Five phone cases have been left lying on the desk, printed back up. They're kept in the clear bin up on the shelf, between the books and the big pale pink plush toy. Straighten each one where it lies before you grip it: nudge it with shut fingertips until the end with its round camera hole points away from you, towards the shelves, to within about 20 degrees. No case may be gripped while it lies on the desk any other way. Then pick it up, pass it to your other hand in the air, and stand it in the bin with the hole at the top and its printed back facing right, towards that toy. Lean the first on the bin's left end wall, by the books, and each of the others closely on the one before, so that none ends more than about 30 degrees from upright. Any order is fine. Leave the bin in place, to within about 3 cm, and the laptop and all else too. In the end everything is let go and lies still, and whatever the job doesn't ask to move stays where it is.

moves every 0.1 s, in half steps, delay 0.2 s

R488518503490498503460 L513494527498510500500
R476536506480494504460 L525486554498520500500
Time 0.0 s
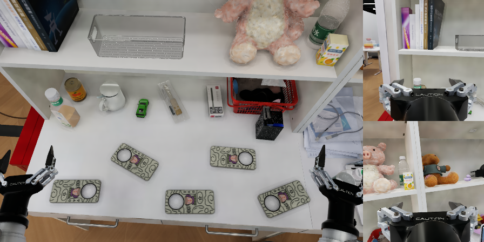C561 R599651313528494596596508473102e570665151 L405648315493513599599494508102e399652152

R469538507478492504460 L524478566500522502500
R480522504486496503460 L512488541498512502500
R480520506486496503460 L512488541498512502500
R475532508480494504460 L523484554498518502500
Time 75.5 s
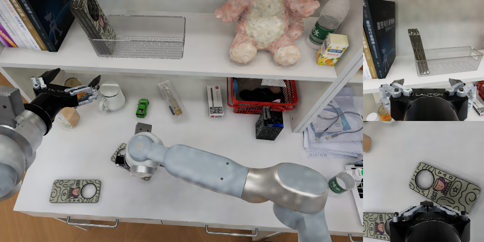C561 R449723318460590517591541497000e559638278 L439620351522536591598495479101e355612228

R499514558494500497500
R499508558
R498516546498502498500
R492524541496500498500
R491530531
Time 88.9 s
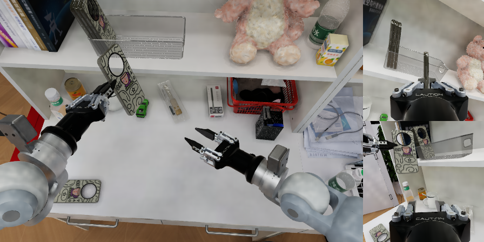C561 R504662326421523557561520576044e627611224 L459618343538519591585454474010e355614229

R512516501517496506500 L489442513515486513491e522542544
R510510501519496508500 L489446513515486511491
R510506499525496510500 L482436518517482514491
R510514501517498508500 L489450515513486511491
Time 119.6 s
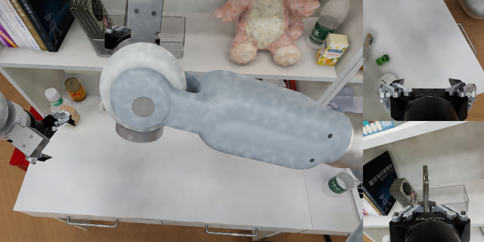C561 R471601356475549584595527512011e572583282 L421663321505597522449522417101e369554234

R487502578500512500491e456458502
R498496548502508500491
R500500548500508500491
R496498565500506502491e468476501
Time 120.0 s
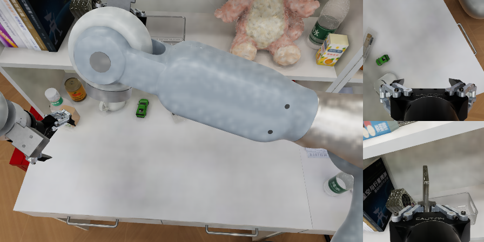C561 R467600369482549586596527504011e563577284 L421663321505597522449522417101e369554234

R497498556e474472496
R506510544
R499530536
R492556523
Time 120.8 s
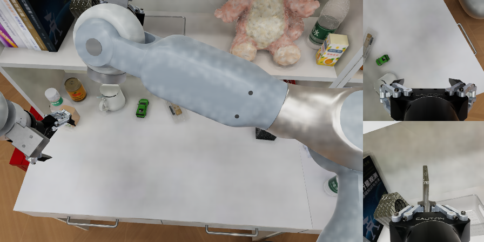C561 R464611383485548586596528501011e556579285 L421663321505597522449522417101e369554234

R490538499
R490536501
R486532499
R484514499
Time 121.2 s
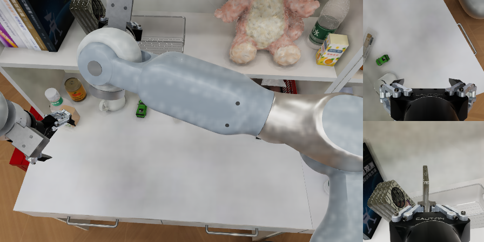C561 R462621383485548586596528501011e555583287 L421663321505597522449522417101e369554234

R488502501500502500514
R492502501500502500506
R490498499500484500510
R490494499500470502505e553498491
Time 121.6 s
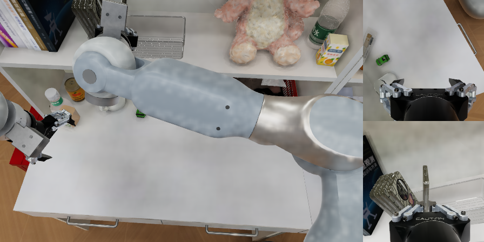C561 R459624382485549586596527501015e554585287 L421663321505597522449522417101e369554234

R494492499500466502512
R483492494500464500509
R477492492500464500512
R480490496500464502508
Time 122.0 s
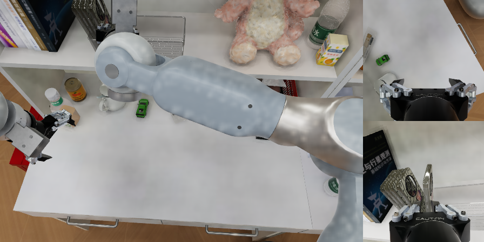C561 R455624381467549581594528522026e561585286 L421663321505597522449522417101e369554234

R482492498500464502509
R486494501500466500506e524510496
R490498503500466500500e518506496
R492496503498466502500
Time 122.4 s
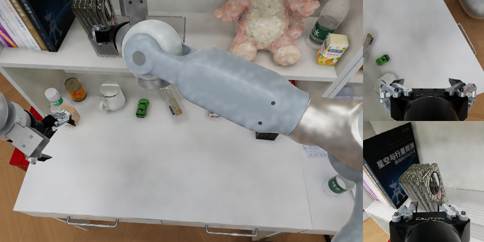C561 R448622378445549568583527548038e567585284 L421663321505597522449522417101e369554234

R525484492500484500500
R548470475
R537470470
R533482461500498502540e546472474
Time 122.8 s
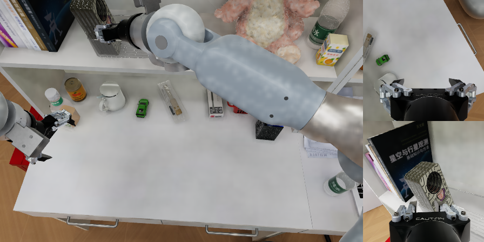C561 R450621376434549557574528562040e572585283 L421663321505597522449522417101e369554234

R537498446500500502540e555474469
R545502444502500500540
R530504455500498500532
R525500466500500500520
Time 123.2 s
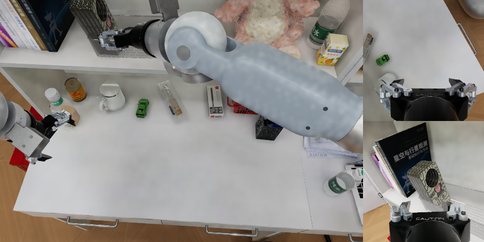C561 R457618367433548557573528562076e582581278 L421663321505597522449522417101e369554234

R523500470500500500510
R521498470
R520498476e522482480
R514496483e516478482
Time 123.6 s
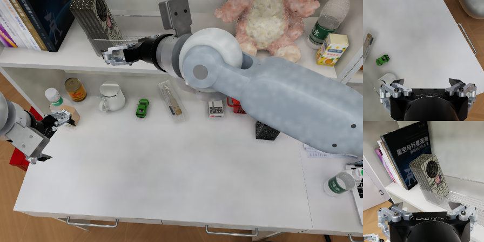C561 R462619360433549556573528563101e589580273 L421663321505597522449522417101e369554234

R513498487
R511500489
R513498489
R513498489
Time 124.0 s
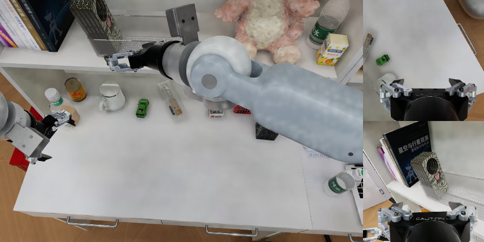C561 R464619356433549556573528563101e592578271 L421663321505597522449522417101e369554234

R511498491
R507498493e507484489
R506498499e503484492
R504498502
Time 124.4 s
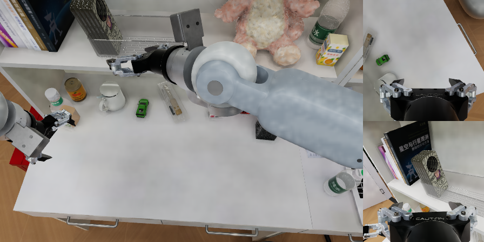C561 R466620354433549556573528563101e594578269 L421663321505597522449522417101e369554234

R504498502
R502496502
R502496502
hold
hold
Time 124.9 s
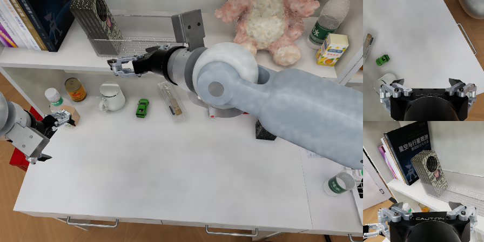C561 R467620353433549556573528563101e595576268 L421663321505597522449522417101e369554234

hold
hold
hold
hold
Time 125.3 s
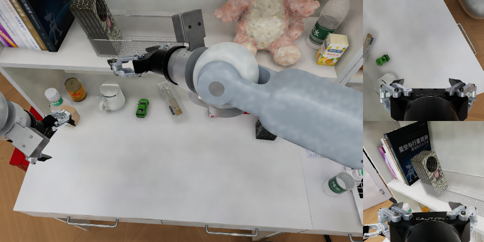C561 R467619354433549556573528563101e595576268 L421663321505597522449522417101e369554234

hold
hold
hold
hold
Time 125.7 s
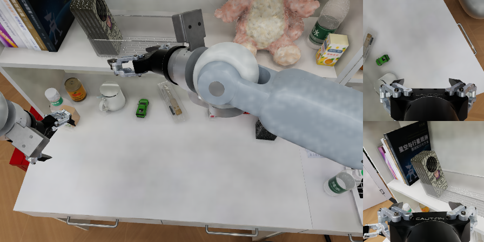C561 R467619354433549556573528563101e595576268 L421663321505597522449522417101e369554234

hold
hold
hold
hold
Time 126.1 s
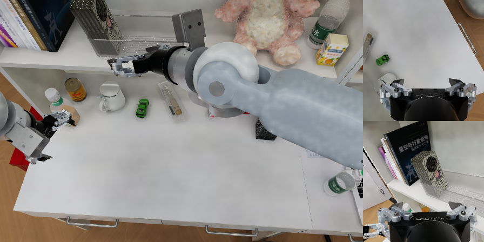C561 R467619354433549556573528563101e595576268 L421663321505597522449522417101e369554234

done
